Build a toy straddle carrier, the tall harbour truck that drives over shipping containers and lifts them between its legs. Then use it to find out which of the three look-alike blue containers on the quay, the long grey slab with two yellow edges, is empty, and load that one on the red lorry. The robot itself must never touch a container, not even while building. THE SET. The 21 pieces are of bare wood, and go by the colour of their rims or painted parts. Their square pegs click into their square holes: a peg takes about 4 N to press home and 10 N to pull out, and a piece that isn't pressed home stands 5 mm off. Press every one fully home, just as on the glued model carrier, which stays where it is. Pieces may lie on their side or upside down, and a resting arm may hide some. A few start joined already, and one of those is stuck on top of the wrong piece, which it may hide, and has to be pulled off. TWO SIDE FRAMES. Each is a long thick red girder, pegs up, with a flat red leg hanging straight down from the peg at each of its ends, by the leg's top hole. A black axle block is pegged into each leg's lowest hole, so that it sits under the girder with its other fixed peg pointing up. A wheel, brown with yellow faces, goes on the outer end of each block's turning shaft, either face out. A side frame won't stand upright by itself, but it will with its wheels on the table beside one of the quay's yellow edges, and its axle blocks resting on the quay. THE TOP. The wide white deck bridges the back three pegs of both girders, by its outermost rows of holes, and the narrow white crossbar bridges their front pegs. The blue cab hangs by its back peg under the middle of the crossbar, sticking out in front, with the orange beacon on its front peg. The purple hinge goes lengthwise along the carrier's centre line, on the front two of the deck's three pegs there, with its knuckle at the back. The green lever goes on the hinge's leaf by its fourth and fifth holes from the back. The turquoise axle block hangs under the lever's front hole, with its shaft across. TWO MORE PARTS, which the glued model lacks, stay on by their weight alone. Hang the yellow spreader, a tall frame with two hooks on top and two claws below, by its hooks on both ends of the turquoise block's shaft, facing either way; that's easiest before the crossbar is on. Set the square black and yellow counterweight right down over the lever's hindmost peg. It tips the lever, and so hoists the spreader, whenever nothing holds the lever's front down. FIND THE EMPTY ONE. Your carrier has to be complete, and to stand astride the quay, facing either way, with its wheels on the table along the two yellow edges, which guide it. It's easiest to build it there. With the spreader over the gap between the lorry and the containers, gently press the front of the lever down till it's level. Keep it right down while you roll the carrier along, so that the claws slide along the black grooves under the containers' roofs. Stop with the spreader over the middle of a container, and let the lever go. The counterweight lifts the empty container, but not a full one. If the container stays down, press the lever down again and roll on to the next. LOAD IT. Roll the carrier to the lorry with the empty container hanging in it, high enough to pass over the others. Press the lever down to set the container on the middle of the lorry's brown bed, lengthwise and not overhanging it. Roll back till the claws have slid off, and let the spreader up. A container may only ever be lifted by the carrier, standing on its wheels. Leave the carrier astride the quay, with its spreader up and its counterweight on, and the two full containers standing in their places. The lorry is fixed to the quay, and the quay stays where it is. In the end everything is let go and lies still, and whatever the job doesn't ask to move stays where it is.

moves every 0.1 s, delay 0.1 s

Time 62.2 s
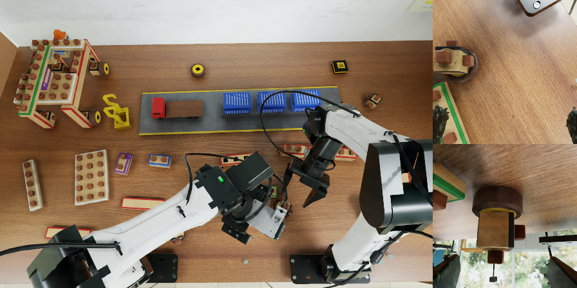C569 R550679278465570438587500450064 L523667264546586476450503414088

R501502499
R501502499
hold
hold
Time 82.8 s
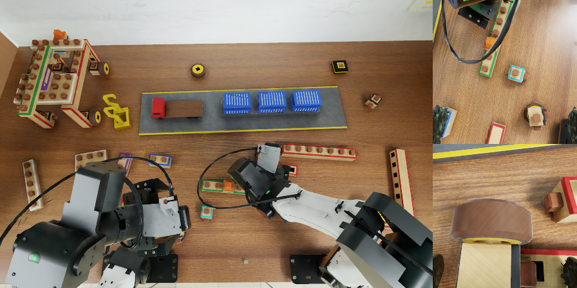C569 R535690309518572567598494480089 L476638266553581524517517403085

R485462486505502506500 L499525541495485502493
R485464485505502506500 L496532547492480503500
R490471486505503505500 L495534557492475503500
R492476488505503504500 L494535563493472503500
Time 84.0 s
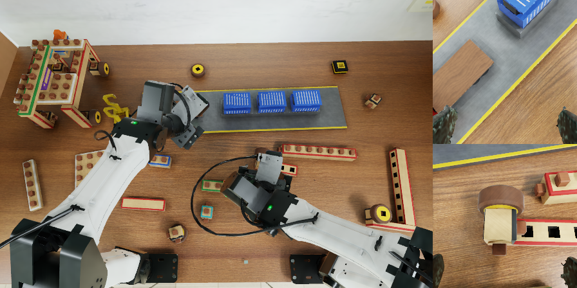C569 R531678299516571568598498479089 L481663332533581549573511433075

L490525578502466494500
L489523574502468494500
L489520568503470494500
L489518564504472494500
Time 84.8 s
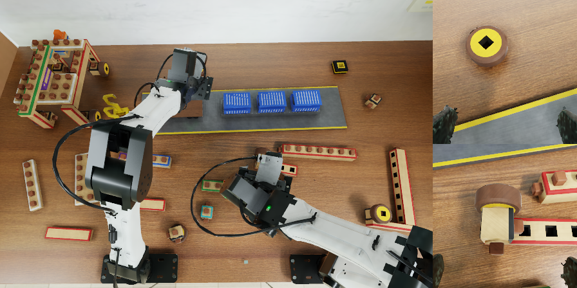C569 R532679299518571568598497478089 L482680375516575564597502474075

L490515534503486498500
L490517528502490499500
L489511518502492501500
L489506511502493501500
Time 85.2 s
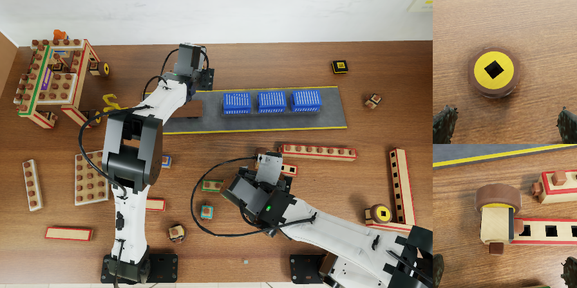C569 R532679299518571568598497478089 L482686385512574566599499483075

L490501507502494501500
L491499507502495501500
L491500506502495501500
L491500506502495501500
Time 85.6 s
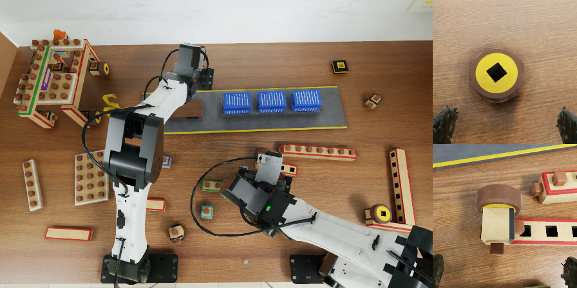C569 R532679299518571568598497478089 L482686386512574566599499484075

L492502504501496501500
L494503502500497501500
L497502501
hold
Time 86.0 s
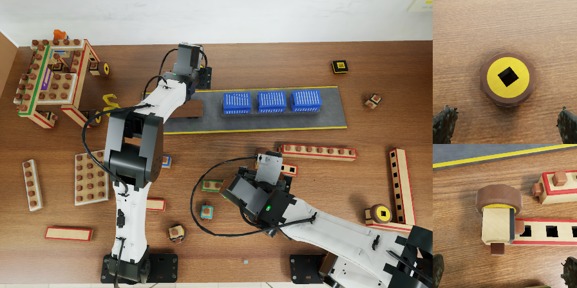C569 R532679299518571568598497478089 L480686387508573567599500488075

hold
hold
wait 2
L502500503
L503500505501502499500
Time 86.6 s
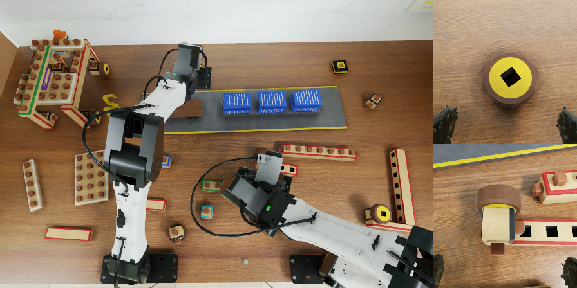C569 R532679299518571568598497478089 L480686387508573568599500489075

L503500505
L503501504501503500500
L503504506500503500500
L503507508
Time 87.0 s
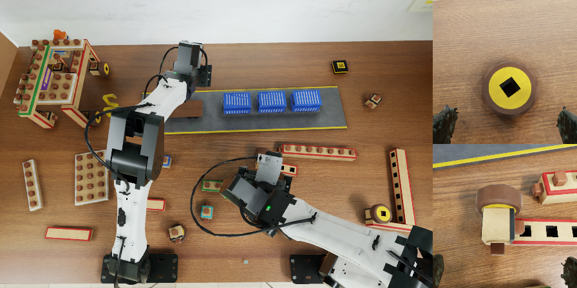C569 R532679299518571568598497478089 L480686390508572569599500489075

L503511509
L503515508499503500500
L503516507498503500500
L504515507498503500500
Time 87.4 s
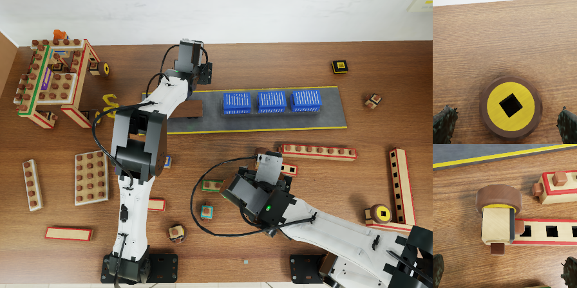C569 R532679299518571568598497478089 L480688393508571570599499489075

L504511507499503500500
L504509505499503500500
L503507502498503501500
L503505499498503501500
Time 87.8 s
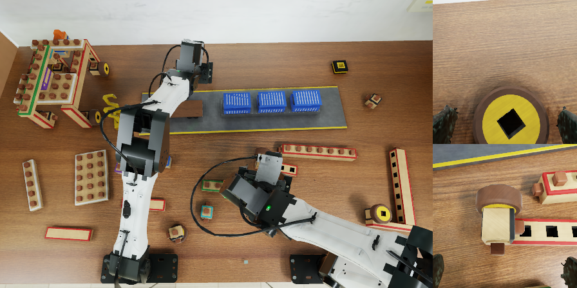C569 R532679299518571568598497478089 L481692396508571570599499489075

L502503498498503500500
L502503498499503500500
L502503497499503500500
L502503497498503501500
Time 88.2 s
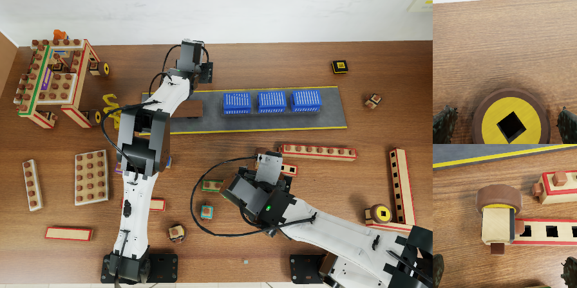C569 R532679299518571568598497478089 L481692397508571570599499489075

L502503497498503501500
L502502498
hold
hold
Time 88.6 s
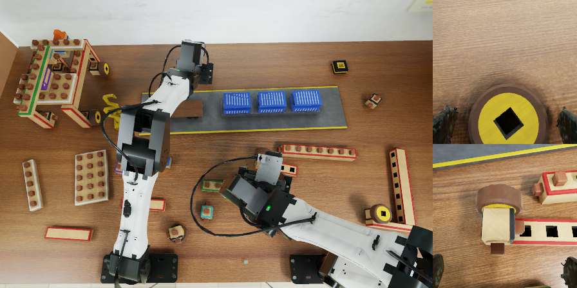C569 R532679299518571568598497478089 L481692396510572569599500487075

L500501500500500500460
L500501500500500500460
L500501500500500500460
L500500500500500500460
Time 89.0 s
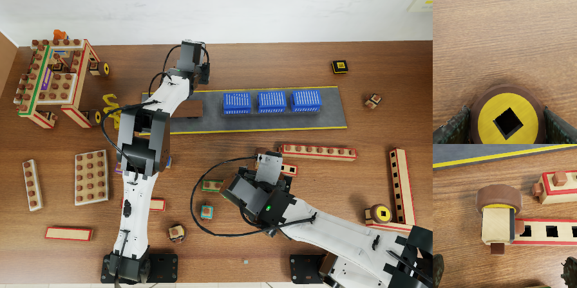C569 R532679299518571568598497478089 L481692396510572569599500486050

L500500500500500500460
L500501500500500500460
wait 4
R511495494499500499500 L503479498501501499490
R521490488498501499500 L506458496502502499490
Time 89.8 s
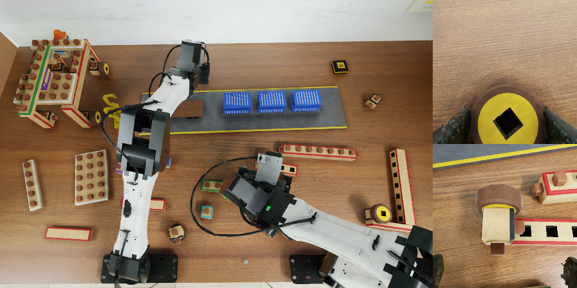C569 R532679299519571568597495478089 L481692396510572568599500486050

R525481486 L511449481500505498490
R526479486 L517441468499507496490
R524478487500501503500 L523431458500509494490
R523476489500502503500 L528427453500511493490
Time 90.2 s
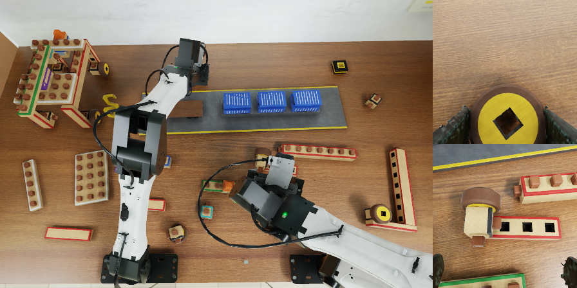C569 R537671295518571568598496478089 L482687389512577563599498483050

R526478494500504503500 L533431449500513493490
R526478498500507504500 L535437447499514493490
R526477502500509505500 L537443440498516493490
R526476504501510506500 L538446435498518493490
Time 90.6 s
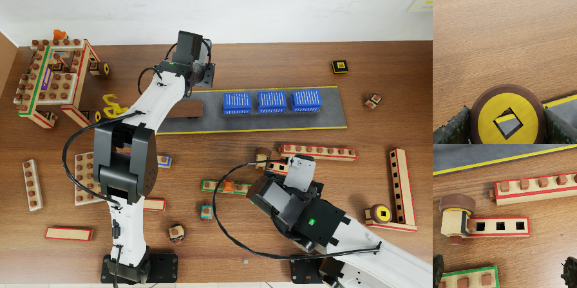C569 R547663292521573565596498472089 L490668373525578557595490471050

R527476504501510506500 L544453428498523494490
R527476503501510505500 L548459424499527495490
R526477503501511505500 L553474420500532496490
R526477503501511505500 L554486418500536498490
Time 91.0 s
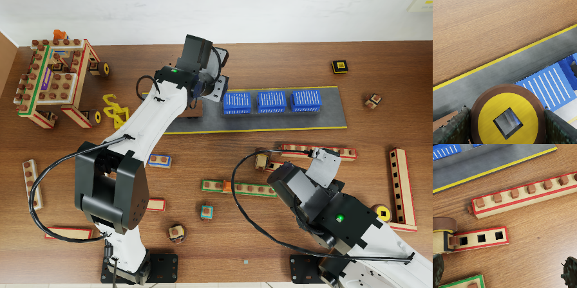C569 R555657293525573563592502461089 L502659354539579547587485453050

R527477503501512505500 L554500419502539499490
R528477502501512505500 L553508421504541500490
R527477502501512505500 L551517424504541500490
R527478502501512505500 L548523428505541500490
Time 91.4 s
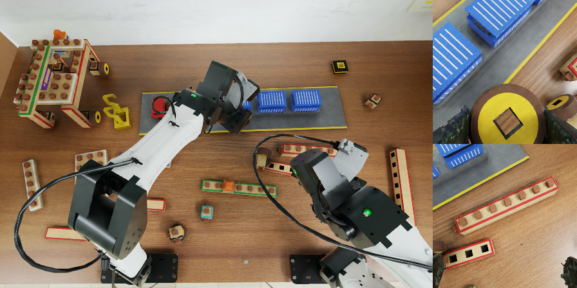C569 R566649294532575558584506446089 L521665328554581524559484421051

R527480503501512504500 L544519433505539498490
R527482503500512503500 L540518437505536497490
R527482503500513503500 L536517442505533497490
R527481503500513504500 L532521444503531498490
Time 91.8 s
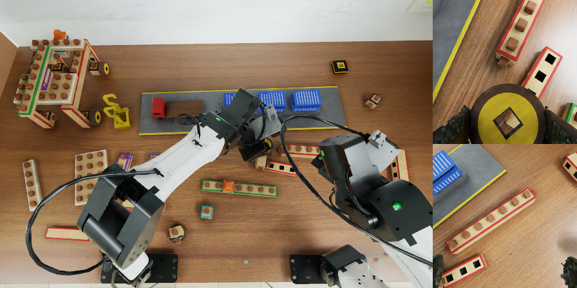C569 R574642295538575554575509435089 L533670313561579509530488405051

R525483502501512504500 L530524445502531498490
R522484502501510503500 L529525446502530498490
R513488499501505502500 L530521449503529496490
R507491498502502502500 L531516453504527495490
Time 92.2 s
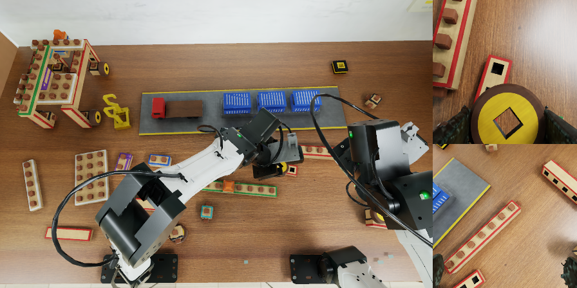C569 R582636296543576549565512425089 L544677299563578493500492400051

R503496497 L526514458503524495490
R502496498 L523513462502522496490
R502496498 L520509468502518495490
R502496498 L520506472502516495490
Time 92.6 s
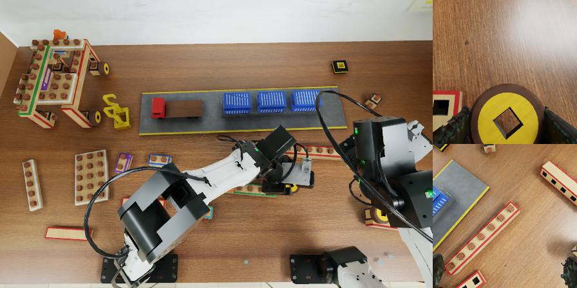C569 R583636296542576549564513424089 L551684287561577481477494403051

R503497498 L518505475502514495490
R503497498 L517507476501513495490
R502497498 L510514480500510497490
R501498499 L503520483498507498490
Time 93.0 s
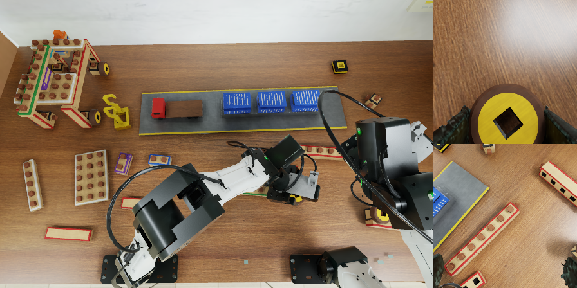C569 R583635296542576549564514424089 L556689282560575474465497407051

L500515487498504499490
L497510487498503500490
L498505488498503500490
L500501490499502499490
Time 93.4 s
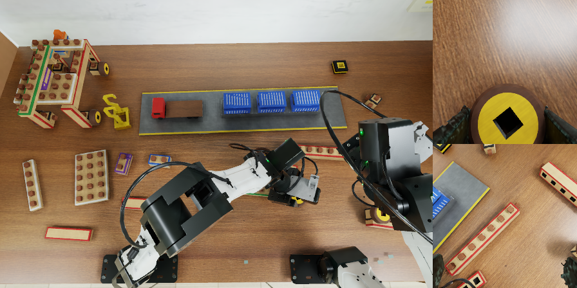C569 R583635295542576550564514425089 L557692281562574473462499408051

L500501490
L499502490
L498502489498502501490
L498502489498502501490
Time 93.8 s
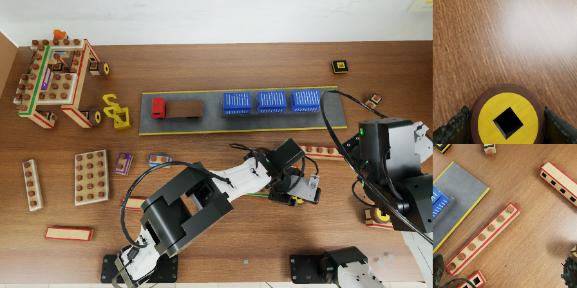C569 R583635295542576550564514425089 L558692282562574474462499408051

L498502489498502501490
L498501489498502500490
L498501489498502500490
L498501491
L498501493
L498501494
